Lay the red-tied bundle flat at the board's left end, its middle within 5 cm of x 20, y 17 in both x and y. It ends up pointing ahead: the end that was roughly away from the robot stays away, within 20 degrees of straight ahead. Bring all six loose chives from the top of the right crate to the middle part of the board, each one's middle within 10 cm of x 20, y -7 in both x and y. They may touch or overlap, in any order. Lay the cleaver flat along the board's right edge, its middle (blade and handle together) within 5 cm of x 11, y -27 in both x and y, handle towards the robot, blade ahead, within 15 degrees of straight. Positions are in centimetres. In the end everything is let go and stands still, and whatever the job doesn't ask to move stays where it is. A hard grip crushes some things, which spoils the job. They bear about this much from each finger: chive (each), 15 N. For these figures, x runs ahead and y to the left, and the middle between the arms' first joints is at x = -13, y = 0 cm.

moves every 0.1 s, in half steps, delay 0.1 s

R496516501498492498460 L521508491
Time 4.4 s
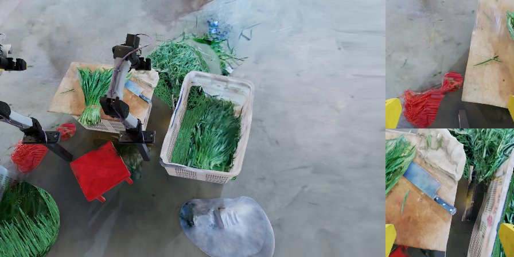C563 R429760475500590544600500500094 L266758475497588547600502502094

R492534503493486497460 L540516482498502500500
R486562504489474496472 L576526466498502500500
R483578507487464494491 L594526456500500500500
R477590509487454492500 L611532445500496500500
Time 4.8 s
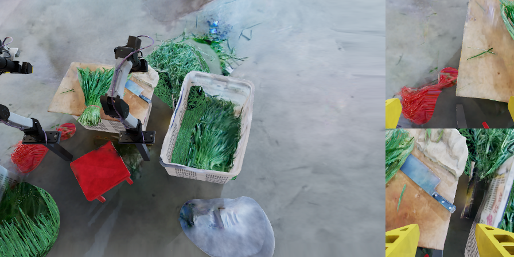C563 R429769475499593537600498507047 L278764471501591542600502495094

R472592512487448492500 L613536445500490498500
R472594516487446492500 L613540447500486498500
R472598518485446492500 L610542449500482498500
R472602518485446492500 L608542449500478500500
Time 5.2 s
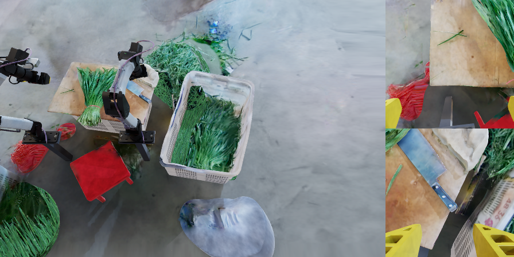C563 R426785476495596527595496531047 L300772459503592538599502487094

R472604516485446492500 L608542451502476498500
R474602514485444492500 L611546455500476498500
R476602514485446492500 L613550457500476498500
R478598513485448492500 L617550456500478498500
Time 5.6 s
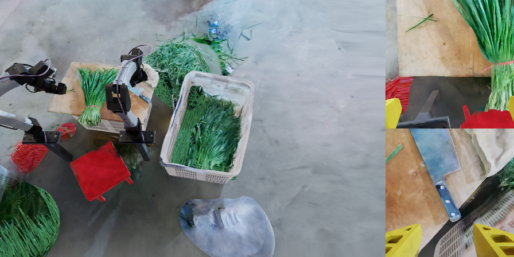C563 R422800477492598517585498552047 L318779450502594535599503486094

R479596511484450490500 L618550454500482498500
R485576508487458492500 L616558462501484496500
R488560504489466494500 L617564470501486494500
R494534501493478495500 L594576496505486491500
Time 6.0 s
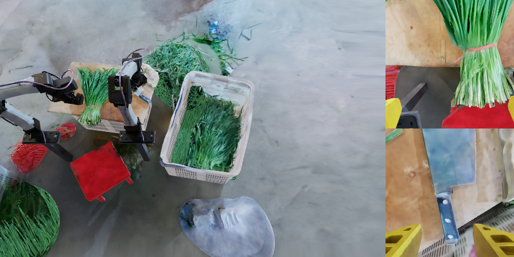C563 R419814480493599508572500569047 L337791441499595531599505488094

R495520495495486497500 L573590513505488491500
R497510490493490497500 L542580526505490491500
R498510488494494499500 L520568527505494495500
R498508486492494499500 L513536522505496495500
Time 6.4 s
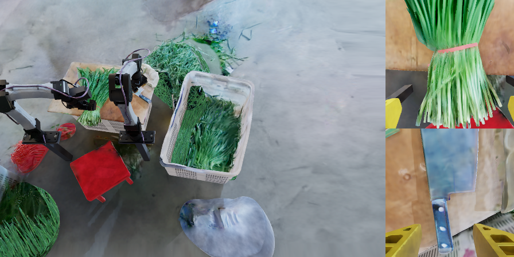C563 R418816481494599509568498574047 L348805441500595531600503491094

R496508486492496499500 L509516517506496497500
R496508486492496499500 L504504512
R498506486492498499500 L497504509
R500504488494500499500 L493504507
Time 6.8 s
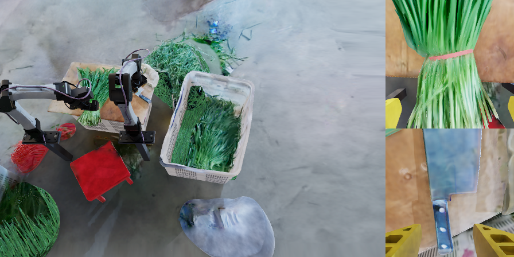C563 R418817481494600507566498575047 L350807442503595532600500492094

R500502490 L491504505
R499500494 L491502505
L491500505
L492500503
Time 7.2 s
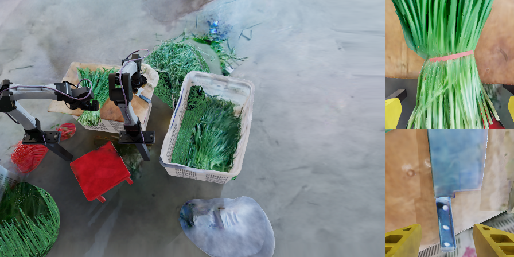C563 R418817479494600505566500575047 L350808443502594533600501493094

L496500503
hold
hold
hold
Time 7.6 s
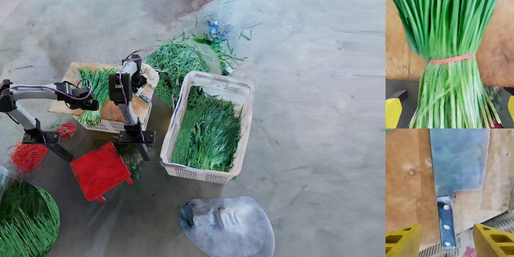C563 R418817479494600505566500575047 L349808443501594534600502493094

hold
hold
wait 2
R505518493 L503514508
R510536486500498500500 L505532518
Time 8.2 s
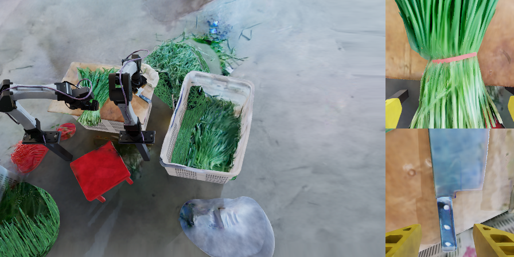C563 R418818479494600505566500575047 L349808443500594534600502493094

R510550488 L508556527
R510550500506498501500 L511572531
R507546517510498500500 L515574530499506496500
R506544523510498500500 L521568529501508494500
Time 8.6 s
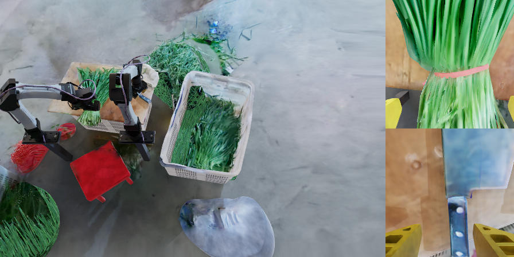C563 R418826474494600501566503575047 L347818448496594533600506496094

R504542526508498501500 L522562527501508492500
R504538524508498501500 L524560523501508492500
R503524520508498501500 L521554517499506492500
R503512518508498501500 L518546513499506492500
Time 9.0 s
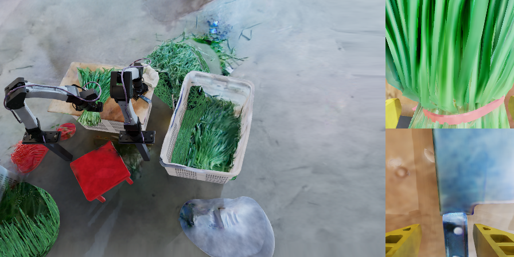C563 R418832475494600502566503575047 L348828452496594533600505496094

R502504516508498501500 L517528508499506492500
R504502514506498501500 L516516502499506492500
R503502510504498501460 L514508498499506494460
R503500510504498501460 L509508495497506494460
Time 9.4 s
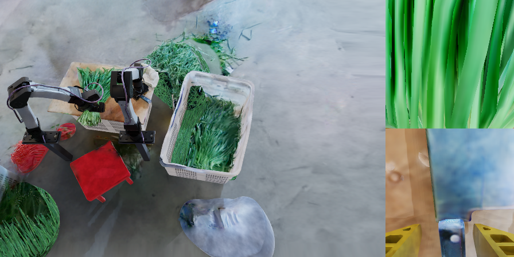C563 R418833476494600504566501575036 L349830453498594534600504496085

R503500506502498502474 L507508493497506496460
R503500506502498500478 L509508493495506497460
R501500506502500500478 L509506493495506497460
R501500506502500500478 L507506493495506497460
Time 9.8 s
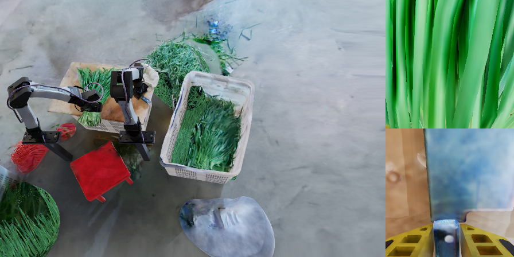C563 R418833477494600504565501576022 L349831454498594535600504496060

R501500504 L509506493495506497460
R507498493 L507492495506506497490
R511494480 L507478495514506496490
R515492465 L504456497516504496490
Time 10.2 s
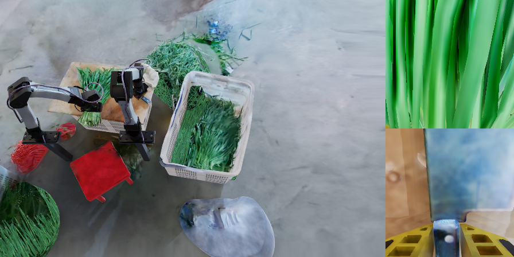C563 R418833477493600505564501576022 L349831454499593536600503495060

R519488453 L500432498516504496490
R516476445 L476426500514506496490
R508464446 L454420505514508496490
R499454454 L444426515516508496490
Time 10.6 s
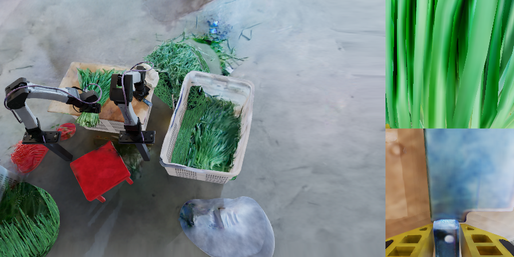C563 R421832471494600505565500576022 L347829451500594534600503492060

R495446464 L445434522518506495490
R494458477 L466444531519502495490
R495472482 L487450532521498493490
R496482486 L501452534521496493490
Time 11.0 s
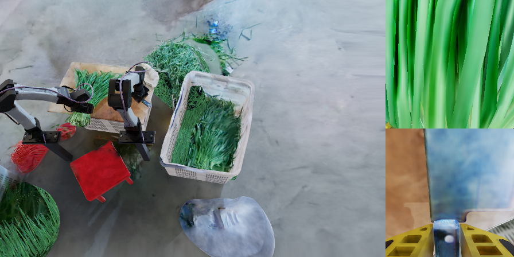C563 R421827467494600505565500576022 L339825449501595532599504486060

R497484490 L505454534521496493490
R497484494 L505454532521494493490
R499486496 L505454532521494493490
R500490500 L505456532521494493490
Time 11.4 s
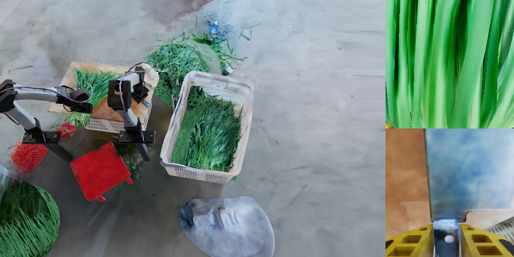C563 R421826465494600504565501576022 L338824449501595532599504485060

R498494502 L507462531521494493490
R498498502 L509470531519494495490
R499498504 L513476530519496495490
R499498504 L512480528518496495490
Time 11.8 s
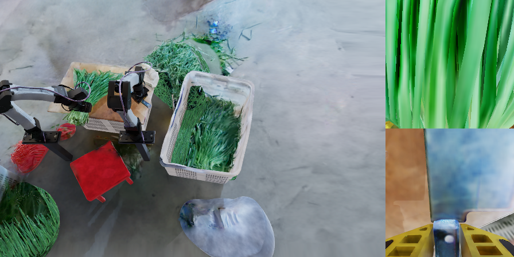C563 R421826465494600504565501576022 L337822449502594533599503486059

R499498506 L514480526515496494490
R499498504 L515482522511498494490
R501498504 L517486516509498493490
R501498504 L512492510505500495490
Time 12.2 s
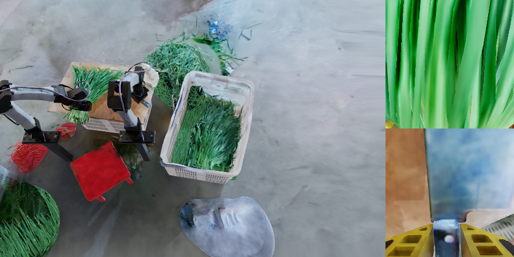C563 R421826465494600504565501576022 L338820452502592539599503487059

R501498504 L505498503
R501498504
R501498504
R501498504 L499502496
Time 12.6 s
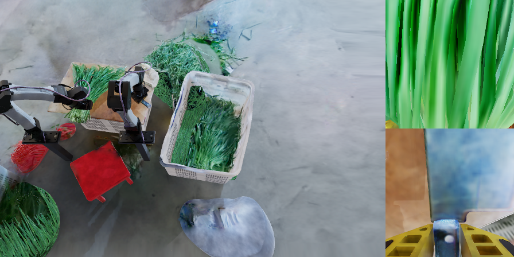C563 R421825465494600505565500576022 L339820453503591541599502488059

R501498504
R501498504
hold
R495498495500510500490 L479502505498498500490
R488498486500520500490 L459500512
R477496471500536500490 L425500525496496501490
R471500454498548500490 L397506530494496503490
R468508438494562501490 L377514531490496503490
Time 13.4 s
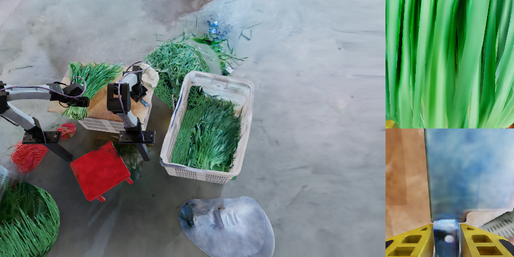C563 R418823464495599510574497568022 L330816459502590543600501494059

R470514434490572501490 L375518529488500504490
R474518437490580501490 L398534521486506502490
R479520442490584501490 L421550516486512498490
R484526450492584501490 L464568503485516494490
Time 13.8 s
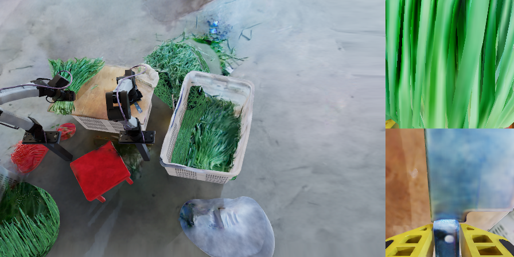C563 R412823457496599510591500541022 L306818466492591542600506505059

R490530457492582499490 L497578496484520490490
R497540466491568497490 L528570498490520485490
R500548476493554497490 L539564504491518483490
R506550485495534497490 L540552500491516483490
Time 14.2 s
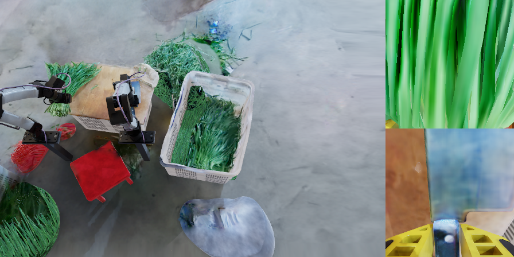C563 R409825451497600508599502512022 L302824466491592539600508503059

R507550493497520496490 L533542491489514483490
R508538497499512494490 L528538484488514486490
R508528497499506494490 L525536480486512486490
R508520497499504494490 L525534480486512486490
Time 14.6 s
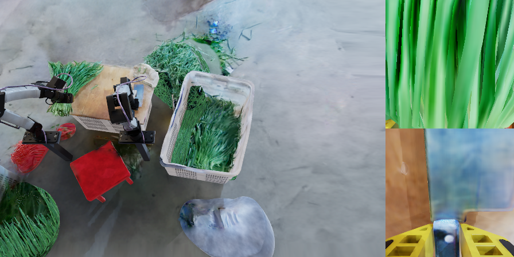C563 R409830450497600507600502501022 L303826468493591541600507501059

R509518495 L525534480486512488490
R511520490497500494490 L523532478486512488490
R510520488495500495490 L521526477484512490490
R508516489495500495490 L517522475485510492490
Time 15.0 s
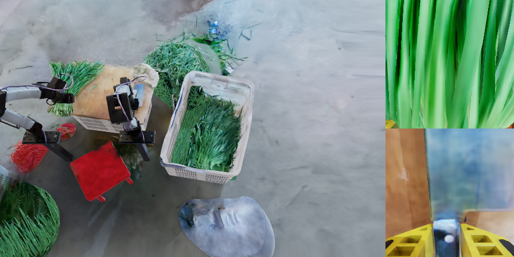C563 R409830451498600509600502500022 L304828469496591541600504501059

R507510493 L515518476485510494490
R504504497 L513516476485510494490
L511514476485508496490
L511514476487508496490
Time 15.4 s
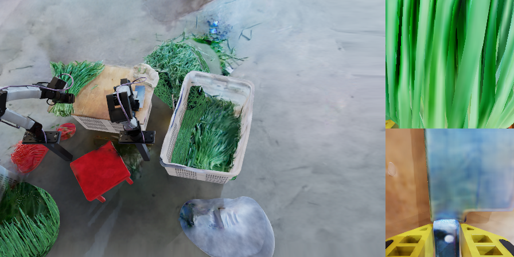C563 R410832450500600507600500499022 L305829469497591541600504501059

L511512476487508496490
L511512476487508496490
L509512476487508496490
L509510478487508496490
L509510478489508496490
L509510478489508496490
L507508481491506497490
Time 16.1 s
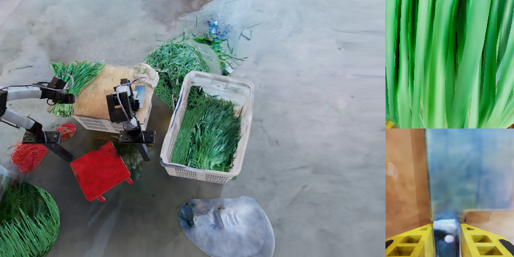C563 R410832450500600507600500499022 L305829468497592540600503500059

L506506485491504497490
L504504487494502499490
L503502491
L503502495
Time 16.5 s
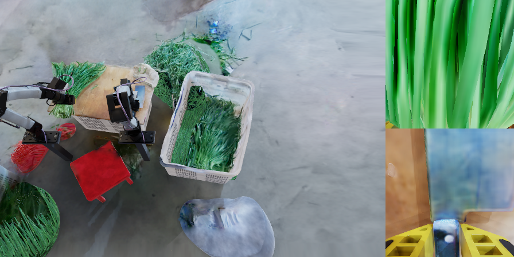C563 R410832450500600507600500499022 L305830467499593537600502497059

hold
hold
hold
R500500500500500500518 L500500500502498500536
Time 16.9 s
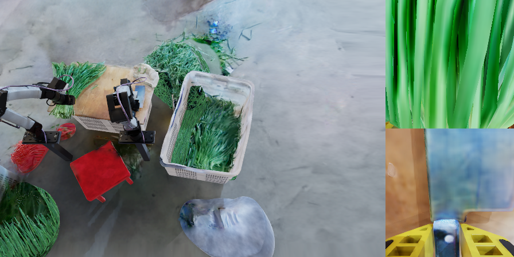C563 R410832450500600507600500499022 L306830466499593536600502496058

R500500500500500500518 L500500500500498500536
R500500500500500500516 L498498502502496500530
L474494518509484509500
L472492527514480510500
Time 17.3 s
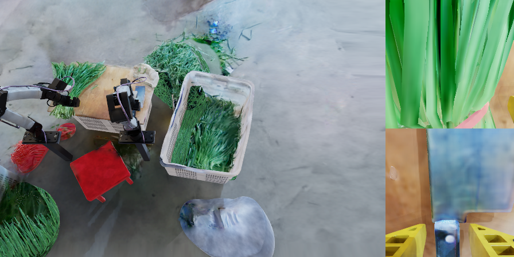C563 R410832451500600508600500499038 L310831463507595530599496488094

L470492527514482510500
L470492527514482512500
R502476498 L474472514512486512500
R504450497 L474454504512488512500
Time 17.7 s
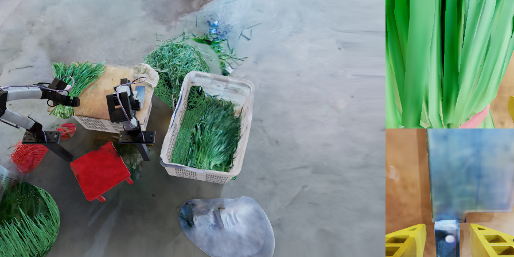C563 R410832450500600508600500499038 L309831463506595531600496492094

R518414495498502500500 L476424491510492511500
R532390495500506500500 L477402483510494511500
R577414472494516501500 L470394474508496513500
R613448447486522500500 L455398466504496516500
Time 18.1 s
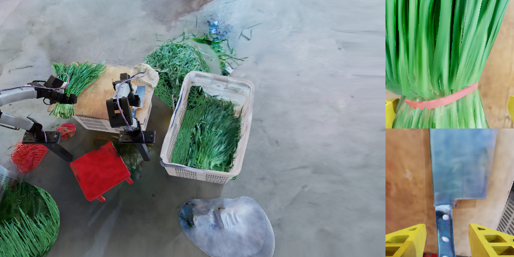C563 R415817453500599514600501494038 L310818462508593536600493494094

R639484427480526503483 L430406464501494518500
R639496427481520505483 L414410464501494518500
R636498437487516506491 L399414471501494518500
R636498447491512507500 L391416472501496518500
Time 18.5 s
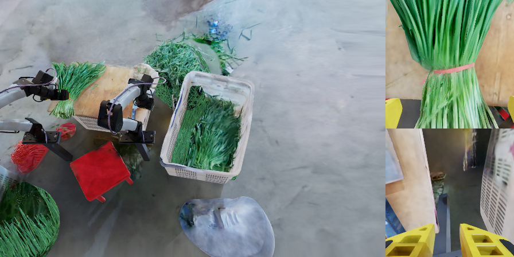C563 R438816443504600505596498471022 L303805459507592538600493498094

R636500451497512507500 L393420474500500516500
R640502451499514506500 L397424473500504516500
R642506448502514502500 L417438474498508514500
R646508446504516499500 L438450475498512514500
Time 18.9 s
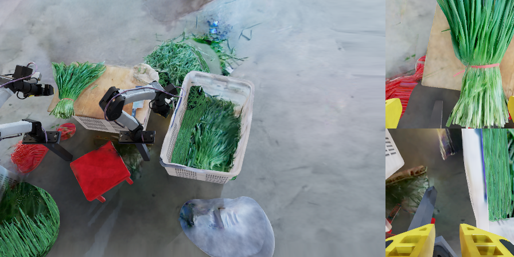C563 R463818430499600498588500452022 L285790458501591542600496506094

R644514438504518497500 L464472479496514513500
R644516432504520497500 L481484483498512510500
R642520424504522497500 L488490488500510510500
R639522418504522497500 L489490492501506508500
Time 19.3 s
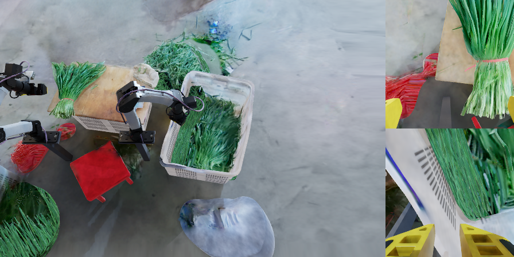C563 R486821418498600498579501438022 L283788455503592540600497501094

R635524413502524498500 L487488496501504510500
R630526410502524498500 L487488496501502510500
R626530408502526498500 L488490498501500508500
R622534407502526500500 L490492500503500506500
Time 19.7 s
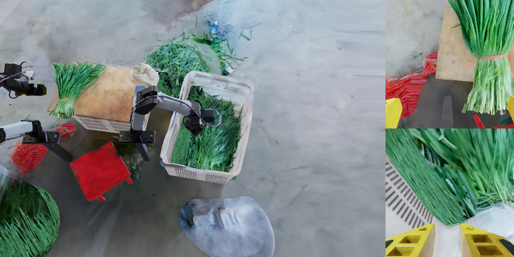C563 R506824405500600499569499428022 L283787455503592540600497499094

R612546410502524502500 L492496499
R603556416503522506500 L494498501
R578582430503516508500 L496500501
R560602442503510510500
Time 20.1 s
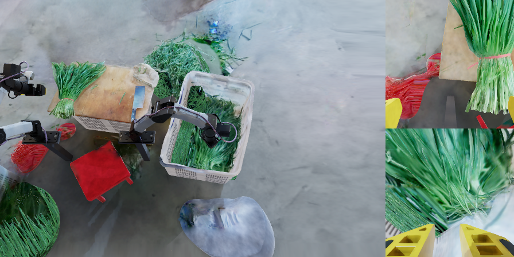C563 R530833389503600498558497419022 L282787455501591540600500499094

R529618463503506510500
R519624477503502508500
R510606486
R511586490
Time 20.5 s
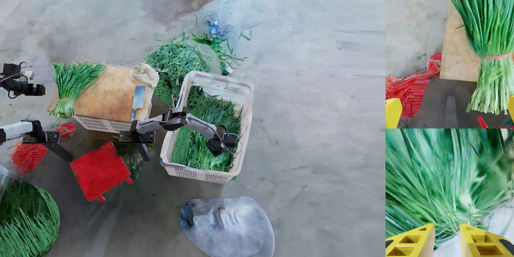C563 R532849385497600499556501417022 L281787455500591540600500499094

R513552490
R511528490
R505518491
R499518492
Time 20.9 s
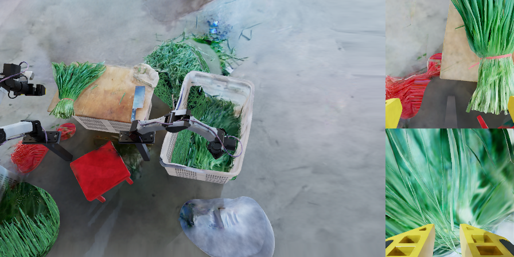C563 R534856385499600499556499417022 L281787455500591540600500499094

R495518493
R495516493
R495510497
hold
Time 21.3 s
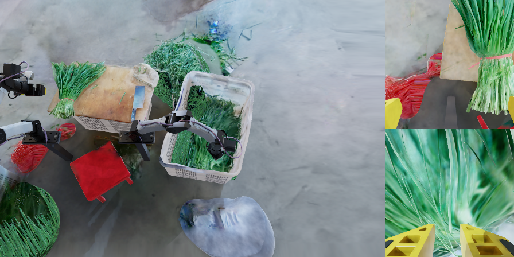C563 R534858384498600499556500417022 L281787455500591541600500499094

R503498504
R505496503
R503498504
R501498504
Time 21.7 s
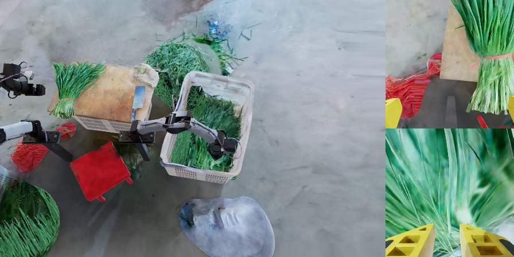C563 R534858383499600499556500417022 L281787455500591541600500499094

R499500504
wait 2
R498516502500502500500
R500534502500504500500
R500546500
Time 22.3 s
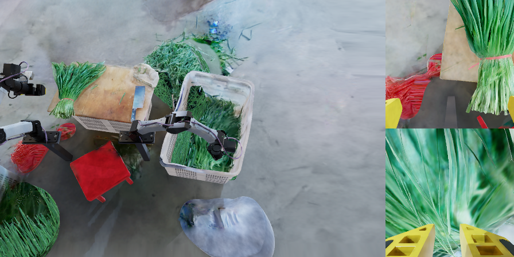C563 R534858384499600500556500417022 L281787455500591541600500499094

R498552500
R500538500
R502530500
R504524499
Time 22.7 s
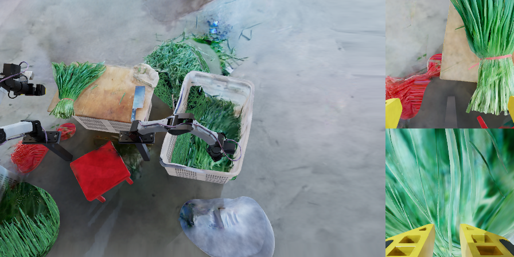C563 R534865384498600500556501417022 L281787455500591541600500499094

R502522500
R498522500
R498520500
R498518500
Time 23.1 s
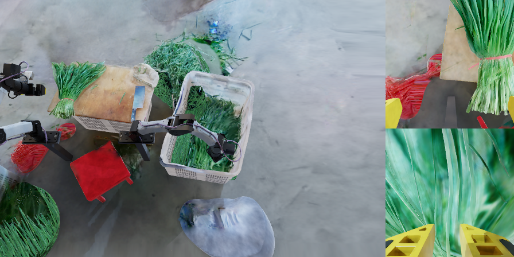C563 R534867384499600500556500417022 L281787455500591541600500499094

R498518500
R496522501
R494524503
R494520503
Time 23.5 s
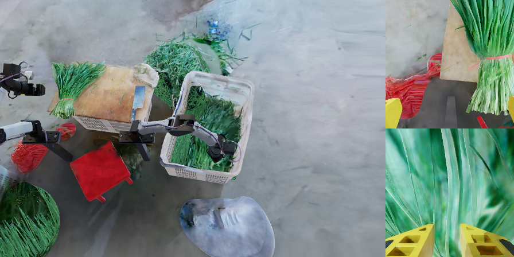C563 R534869384499600500556500417022 L281787455500591541600500499094

R496514501
R494510501
R492510501
R492510501
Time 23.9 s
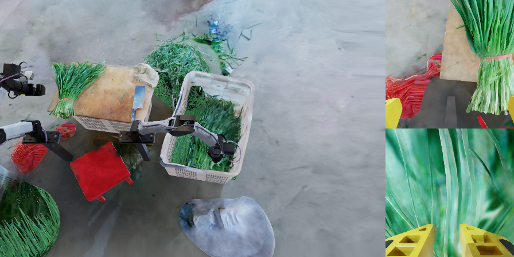C563 R535870384500600499556500417022 L281787455500591541600500499094

R492510501
R490510501
R490508501
R490508501
R492508501
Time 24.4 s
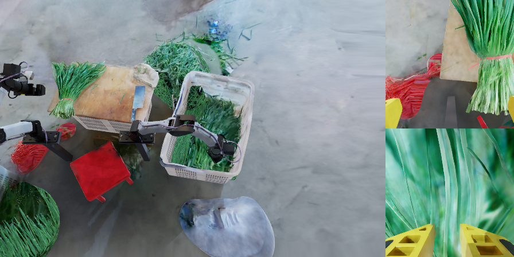C563 R535870384500600499555499416022 L281787455500591541600500499094

R492506501
R492506501501502504483
R492506501501502504483
R488508504503502504493
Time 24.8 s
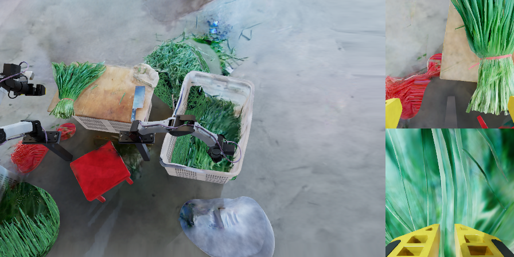C563 R536870383501600499554498416004 L281787455500591541600500499094

R484510504503500506500
R484508504503500506500
R485508506503500506500
R485508506503500506500
R485508506503500506500
R485508506503500506500
R485508506503500506500
R484508504503500506500
R484508504503500506500
R485508506503500506500
R485508506503500506500
R490492503503500506500
R496478501503500506500
R492450503503498506500
R489422506503494506500
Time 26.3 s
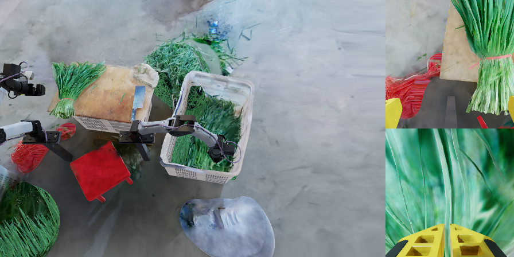C563 R535870383501600499554499416004 L281787455500591541600500499094

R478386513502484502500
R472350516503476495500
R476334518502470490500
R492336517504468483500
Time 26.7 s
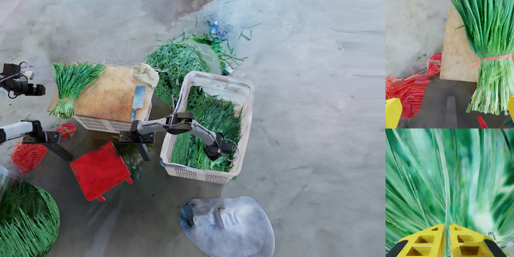C563 R527858385494600502559505419002 L281787455500591541600500499094

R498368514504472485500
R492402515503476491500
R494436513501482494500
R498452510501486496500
